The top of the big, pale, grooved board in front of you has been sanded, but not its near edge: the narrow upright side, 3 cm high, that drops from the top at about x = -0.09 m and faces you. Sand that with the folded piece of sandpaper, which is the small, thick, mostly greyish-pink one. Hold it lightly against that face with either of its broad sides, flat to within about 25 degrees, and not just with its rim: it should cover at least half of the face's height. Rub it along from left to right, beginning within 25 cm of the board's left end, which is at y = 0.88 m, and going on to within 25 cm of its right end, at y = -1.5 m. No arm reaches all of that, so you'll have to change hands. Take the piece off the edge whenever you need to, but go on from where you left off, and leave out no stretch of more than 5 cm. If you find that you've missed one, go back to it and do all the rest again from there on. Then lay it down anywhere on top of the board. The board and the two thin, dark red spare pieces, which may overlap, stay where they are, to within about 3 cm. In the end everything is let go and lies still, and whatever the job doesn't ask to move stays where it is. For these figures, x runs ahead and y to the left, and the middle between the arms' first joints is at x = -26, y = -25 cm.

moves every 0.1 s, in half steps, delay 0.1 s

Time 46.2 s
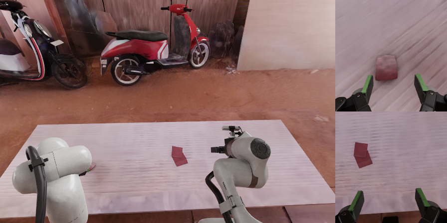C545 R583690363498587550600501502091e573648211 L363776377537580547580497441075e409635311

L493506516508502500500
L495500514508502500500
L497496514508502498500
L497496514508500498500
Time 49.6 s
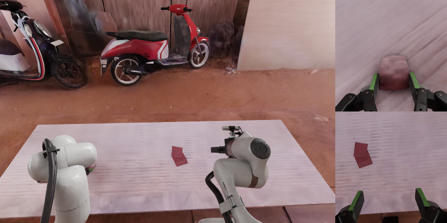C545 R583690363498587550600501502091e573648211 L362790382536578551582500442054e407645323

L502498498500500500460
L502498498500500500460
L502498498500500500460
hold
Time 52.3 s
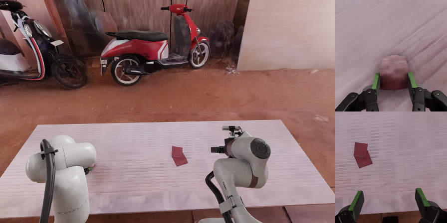C545 R583690363498587550600501502091e573648211 L362787383535578552582501443051e407643320

L477384449492492506490
L473404435490488507490
L472430424488486507490
L485460441490490503490
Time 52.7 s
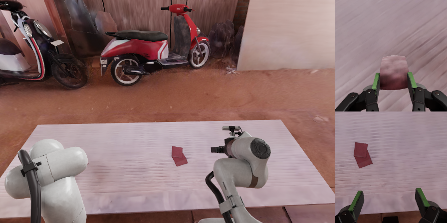C545 R583690363498587550600501502091e573648211 L356772377529581551584505446051e407632306

L479470443490488505490
L469476438485486509490
L460474430483484513490
L471474448489488509490
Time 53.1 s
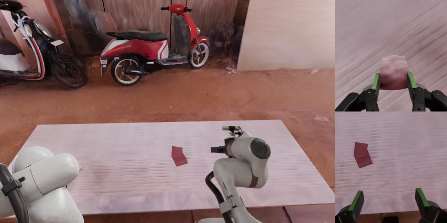C545 R583690363498587550600501502091e573648211 L350767366521585549587507450051e406627295

L471470448491486510490
L465468442489484511490
L455466434487482515490
L468468454491484510490
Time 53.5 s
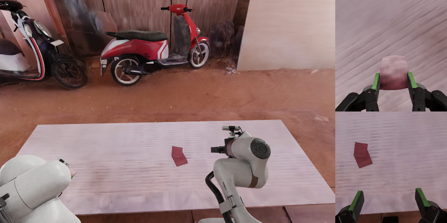C545 R583690363498587550600501502091e573648211 L344765356511589544589511456051e405624285

L464468454491482510490
L457470448489480513490
L443472439485478515490
L435472436483476517490
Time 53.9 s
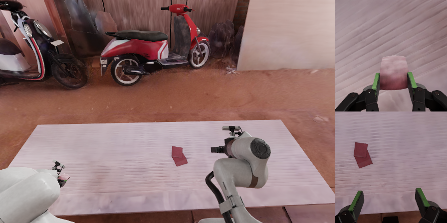C545 R583690363498587550600501502091e573648211 L338762347500592538591516461051e403623274

L431474436481474517490
L437478445481474515490
L433486444479474515490
L429494444475472515490
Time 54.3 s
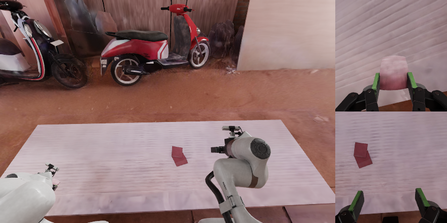C545 R583690363498587550600501502091e573648211 L328758338487595529593521469051e405622267

L433500448475474513490
L425508448472474509490
L413516447468474508490
L409522449464474506490
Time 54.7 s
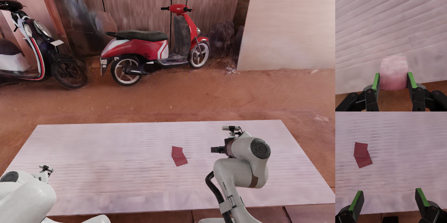C545 R583690363498587550600501502091e573648211 L321755331478596518594526477051e406622267

L401530449460474502490
L395534448458474500490
L389536446458474500490
L385538444456474498490
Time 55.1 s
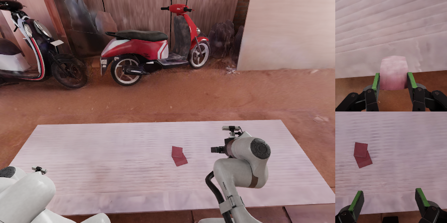C545 R583690363498587550600501502091e573648211 L310756324475597503595525483051e402623273

L383540442456476496490
L381540442456476496490
L404534455466480496490
L408536457468480494490
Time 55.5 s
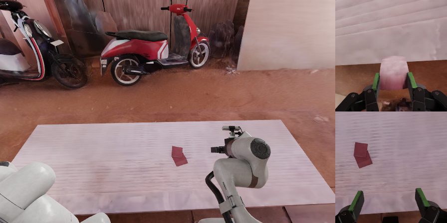C545 R583690363498587550600501502091e573648211 L297759317478597487597521487051e395626284

L408538457468480490490
L402538453467480488490
L418534464472484491490
L416536464473486489490
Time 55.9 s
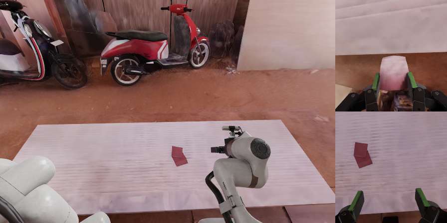C545 R583690363498587550600501502091e573648211 L286761311482595474598517492051e388632292

L414540461473486485490
L406540455471486482490
L420536466475490487490
L418538464475490487490
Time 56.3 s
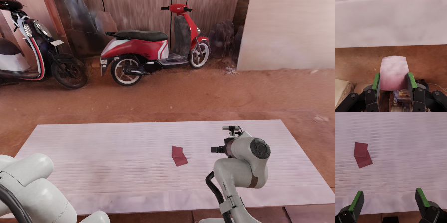C545 R583690363498587550600501502091e573648211 L276764305488593464599511495051e379639299

L420540464473490485490
L418536462473488485490
L426534466477490487490
L433534470479490489490
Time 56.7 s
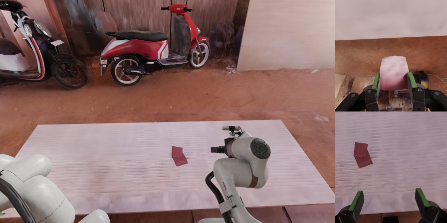C545 R583690363498587550600501502091e573648211 L266765299495589456600505498051e371648303

L445532475480492491490
L455530480480492493490
L461526484482494493490
L469526486484494493490
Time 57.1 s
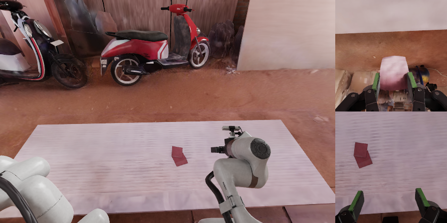C545 R583690363498587550600501502091e573648211 L258767295498586450600503501051e364655305

L473524487486494493490
L477524487488494493490
L479522489488494493490
L479524489488494495490
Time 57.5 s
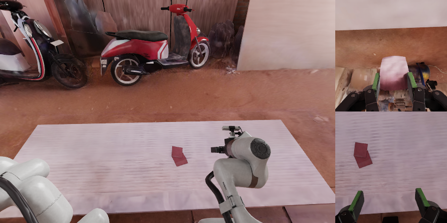C545 R583690363498587550600501502091e573648211 L255767293499585447600502502051e361660306

L482524491488496495490
L488524495490496495490
L494524498490496495490
L496522498490496495490
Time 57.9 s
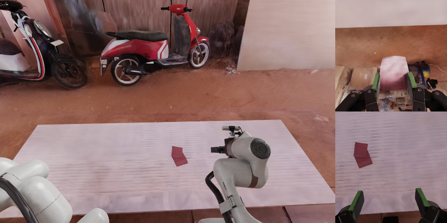C545 R583690363498587550600501502091e573648211 L253768292500584446600502502051e360662306

L498520498492496496490
L498520498492496496490
L496520500492496496490
L492516500494498498490
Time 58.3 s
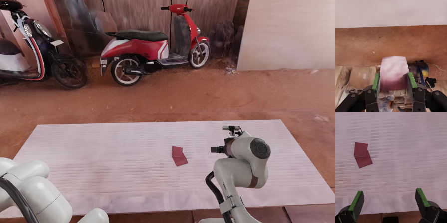C545 R583690363498587550600501502091e573648211 L253769292502583444600500503051e359664306

L492510500
L494502500
L498494498
L502490498
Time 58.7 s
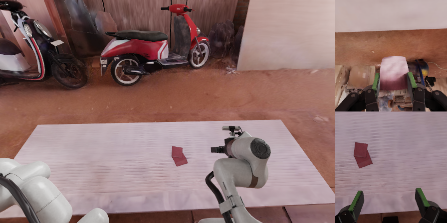C545 R583690363498587550600501502091e573648211 L252772292503582442600499504051e357668307

L504492498
L506496500
L508498502
L508498502
L508498502
L508498502
L508498502
L508498502
L508500500
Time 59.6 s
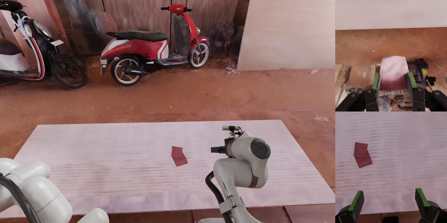C545 R583690363498587550600501502091e573648211 L251771292503582442600500504051e357668307

L508500500
L504500500
hold
hold
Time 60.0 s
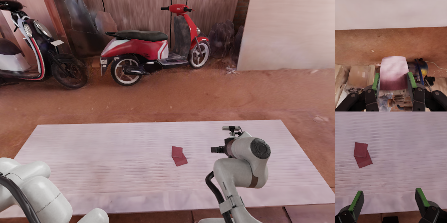C545 R583690363498587550600501502091e573648211 L252770292503582442600499504051e358667307

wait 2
L500522500
L500540500
L500566502
L496586502
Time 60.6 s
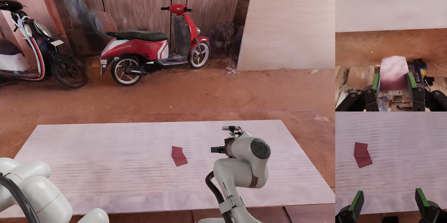C545 R583690363498587550600501502091e573648211 L254772292504582443600498504051e358667308

L496594506
L496596508500498506490
L497572516500498506490
L501548522500498506490
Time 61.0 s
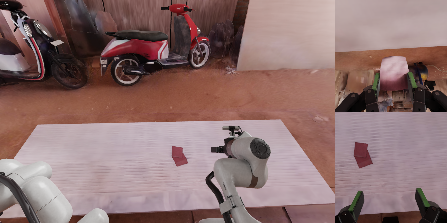C545 R583690363498587550600501502091e573648211 L256783294504582442600497503051e357671309

L501524522500498506490
L501512520500496506490
L503508518500496506490
L509508517500496506490
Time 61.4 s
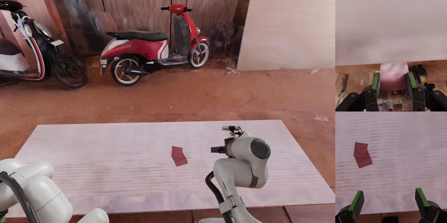C545 R583690363498587550600501502091e573648211 L258787297504582443600497503051e357673310

L517508519500498506490
L525506525
L534504530
L540502534
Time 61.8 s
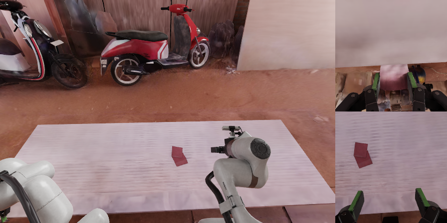C545 R583690363498587550600501502091e573648211 L260788297505581442600497504051e358672311

L550500539
L556498541502500506490
L566498542502502506490
L570498544502502506490
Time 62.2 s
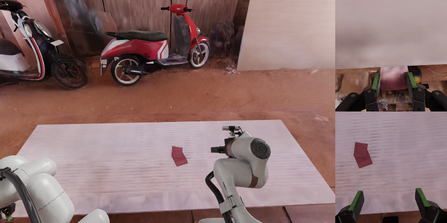C545 R583690363498587550600501502091e573648211 L267788298505581442600497505050e361668313

L572498542502504506490
L568496542504504506490
L560496541504504506490
L540494540504504506490
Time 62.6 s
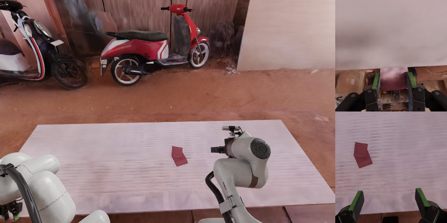C545 R583690363498587550600501502091e573648211 L277788299506581441600497506050e365663314

L530494540504504508490
L524494539504504508490
L520496539504504508490
L520494539504506508490
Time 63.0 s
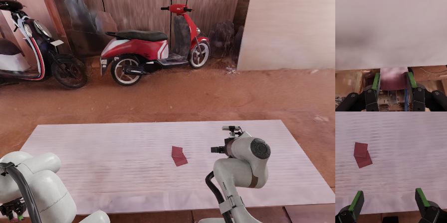C545 R583690363498587550600501502091e573648211 L283788299507581441600496506050e368660314

L518494539504506508490
L516494539504506508490
L516494539504504508490
L510494539503504510490
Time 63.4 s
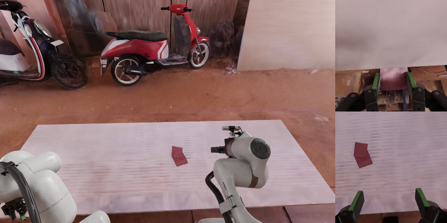C545 R583690363498587550600501502091e573648211 L286788299507581441600496506050e370658314

L504494538503504510490
L498494538503506510490
L494494538504506508490
L494494538502506508490
